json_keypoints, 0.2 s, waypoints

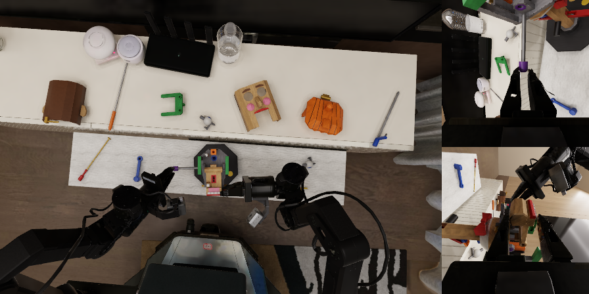R 303 -46 134, -12 99 -1, -10 -1 99, 36. L 344 103 122, 67 -42 -62, -70 -7 -71, 12. Camera 384 -34 870, 5 1 -100, 8 -100 -1
{"right": {"points": [317.4, -165.0, 135.0, 306.1, -45.6, 106.5, 300.4, -46.0, 162.1]}, "left": {"points": [264.2, 153.2, 196.3, 332.6, 102.2, 110.4, 355.4, 104.4, 133.4]}}

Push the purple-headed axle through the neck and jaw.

{"right": {"points": [319.7, -162.7, 135.0, 309.9, -43.1, 124.3, 308.0, -43.2, 144.2]}, "left": {"points": [264.0, 153.0, 195.6, 336.7, 102.4, 114.0, 350.8, 103.8, 128.2]}}
